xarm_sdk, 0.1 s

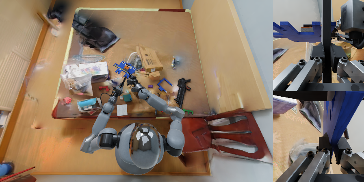R 624 160 365, 80 56 -20, 46 -36 81, 8. L 507 199 391, 93 -36 -8, -37 -91 -19, 12. Camera 68 44 1454, 32 2 -95, 8 -100 1
right.set_servo_cartesian([624.1, 160.1, 364.9, 104.2, -33.3, 117.3])
right.set_gripper_position(69)
left.set_servo_cartesian([507.4, 199.3, 391.1, -113.3, -78.1, -88.3])
left.set_gripper_position(104)

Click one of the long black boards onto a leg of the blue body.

right.set_servo_cartesian([624.1, 160.1, 364.9, 104.0, -33.4, 117.4])
right.set_gripper_position(0)
left.set_servo_cartesian([515.9, 198.2, 384.2, -114.0, -77.9, -87.5])
left.set_gripper_position(0)
